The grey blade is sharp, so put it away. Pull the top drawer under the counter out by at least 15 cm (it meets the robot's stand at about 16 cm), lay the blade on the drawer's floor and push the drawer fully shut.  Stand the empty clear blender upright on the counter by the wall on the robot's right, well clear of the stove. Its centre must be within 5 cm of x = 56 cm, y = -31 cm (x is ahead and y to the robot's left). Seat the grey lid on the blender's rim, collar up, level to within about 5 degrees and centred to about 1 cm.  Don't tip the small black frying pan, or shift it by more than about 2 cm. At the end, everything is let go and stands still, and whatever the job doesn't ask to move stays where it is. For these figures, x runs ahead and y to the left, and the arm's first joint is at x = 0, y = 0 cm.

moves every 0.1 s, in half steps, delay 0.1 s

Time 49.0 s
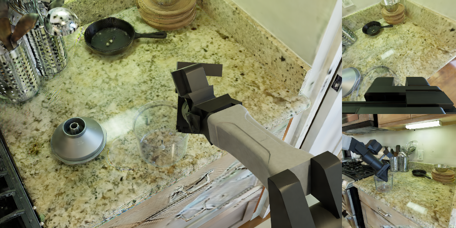C552 R508683389493573568600509501003

R497464503507502504496
R500472502505500503496
R500484498
R500490500
hold
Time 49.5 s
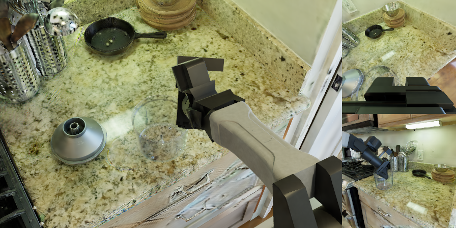C552 R508678389492571570600510501003

hold
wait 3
R512498519502504500496
R524498536502508502496
R552502569502516500496
R569510594498522500496
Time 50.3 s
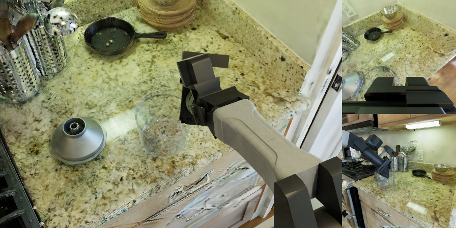C552 R511676392494570571599511498003

R582526609495524497496
R587532614493524496496
R587532612493524496496
R585530612493524496496
R587532606491524496496
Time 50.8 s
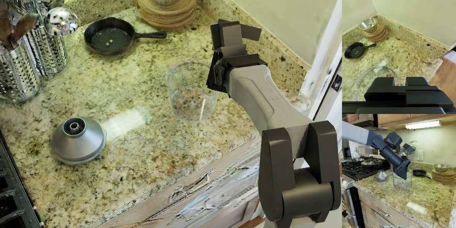C552 R530675415508569572597512477003

R587538602488526497496
R590544601486528497496
R590548599486528497496
R575552583488526497496
R562556568490524500496
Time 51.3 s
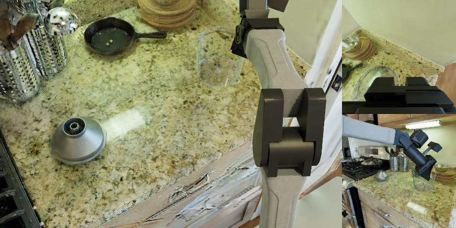C552 R548673440520568571592512462003

R540560542490518500496
R522564528492514500496
R512572511490510500496
R508576508492508500496
R507580504492508500496
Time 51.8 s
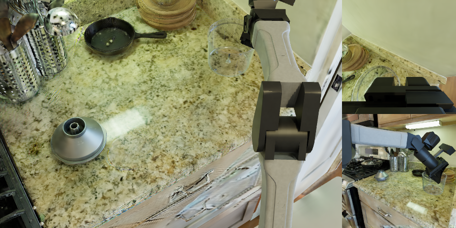C552 R554676448524568569589512457003

R508584502490508500496
R508582500490508500496
R508572502492508498496
R507566504494508499496
R507562504494508499496
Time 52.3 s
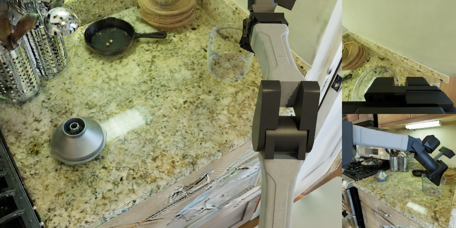C552 R554680448524569568589512456003

R507558506494508499496
R507556506494508499496
R505554503494506499496
R504540499494504499496
R502518498
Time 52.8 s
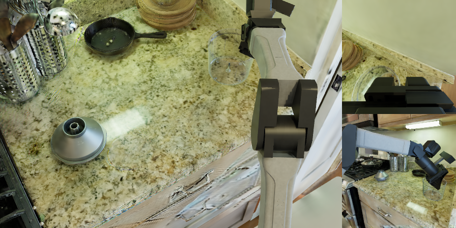C552 R555686448527570566588510453003

hold
hold
hold
R498500500500498500537
R498500500500498500537
R498502500500498500531
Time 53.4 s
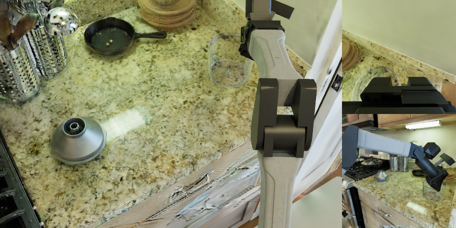C552 R555687449528570566587510452020

R497506493496498501509
R498506491
R498506491
R498506491
R498506491
R494490480492498500500
R493470470490500500500
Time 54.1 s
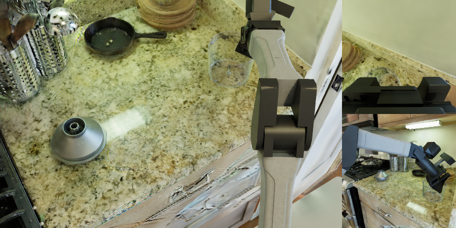C552 R555686449528570566587511453041

R487438475496498501500
R481402485506496501500
R452388479520482503500
R425390462526468502500
R387400431527450500500
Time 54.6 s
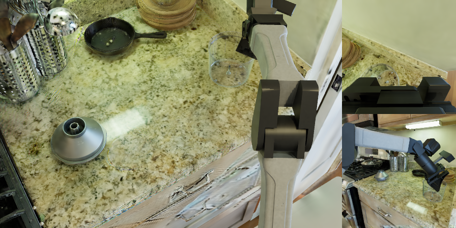C552 R554683443526573563588509453041

R360400429531438499500
R349410433533432497500
R350422437533434497500
R353440442531438497506
R353452444530442497506
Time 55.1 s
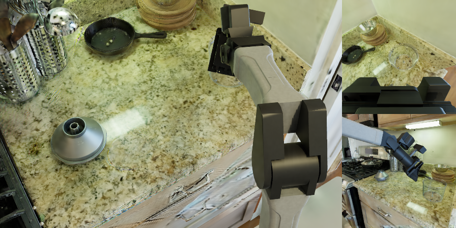C552 R529676424502570572598511486042

R349460445529442498509
R347462442529444498500
R347462442529444500508
R347460442530446503505
R349460443530446503508
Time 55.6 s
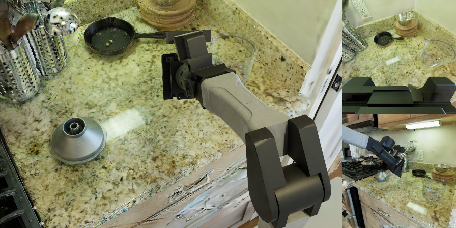C552 R499678409477566572597509523055

R350462439530446505505
R350462437528446504508
R351464435528446504505
R354466438525448506508
R360476439523452505505
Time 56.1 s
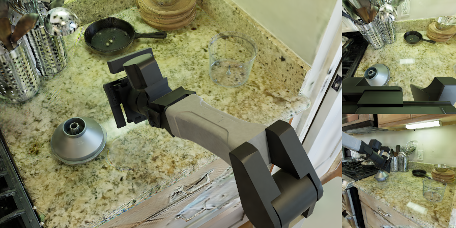C552 R470678394453560565583506555067

R386486453518460502505
R407494466514468501500
R434486483514478501500
R446470494515482506500
R458460505515488507500
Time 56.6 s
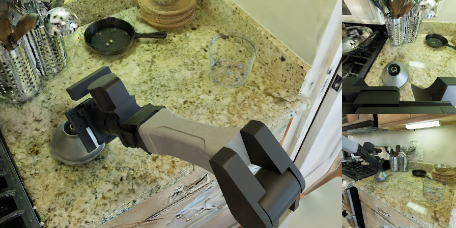C552 R453682384442560555570503571071

R465458508514490509500
R471462510512492509500
R474466506513494507500
R476468507511494507500
R476468507511494507500
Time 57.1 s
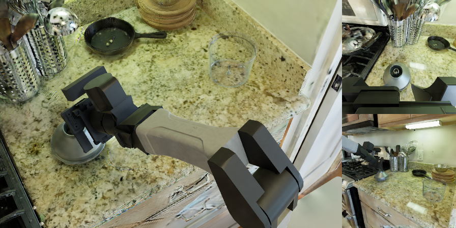C552 R451681384440558555568502573071

R478470507511494507500
R485480505507496506500
R493492503
hold
hold
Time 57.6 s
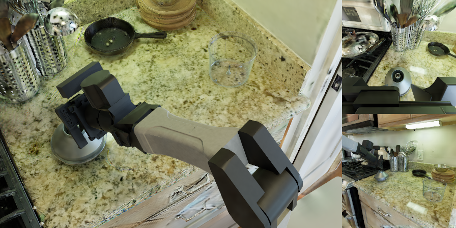C552 R448677385437553556567500575071

hold
R483508512
R464514524
R447520535500498500500
R443526534
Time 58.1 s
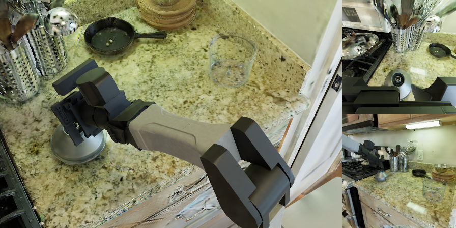C552 R444678388436553556566500575071

R457524525
R474522517
R488522506
R495526503
R500532500
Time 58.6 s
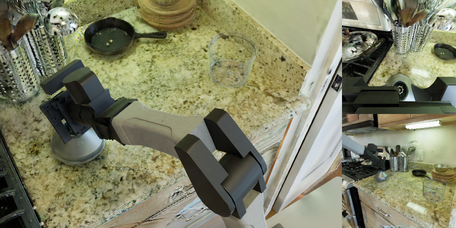C552 R437683392436553555565500576071

R505542495
R508542492
R510542490495500495500
R510534492495500495500
R510528490495500495500
